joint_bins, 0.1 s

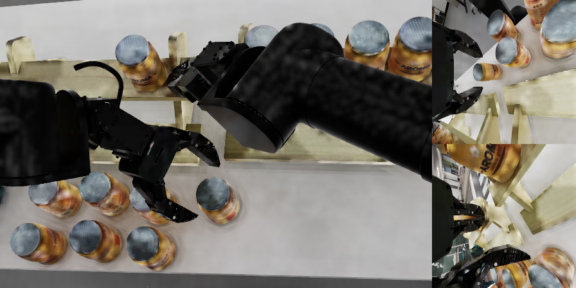R joints -67 -29 90 -80 113 -26 1, 551 20 153, 43 57 -70, -80 60 0, 0. L joints -82 24 -120 -84 -140 -12 35, 371 -19 90, -19 -46 -87, 93 -37 0, 85. Camera 158 -192 853, 35 19 -92, 4 -98 -19

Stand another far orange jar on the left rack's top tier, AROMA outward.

128 128 128 128 128 128 128 0 133 123 128 135 127 130 127 224
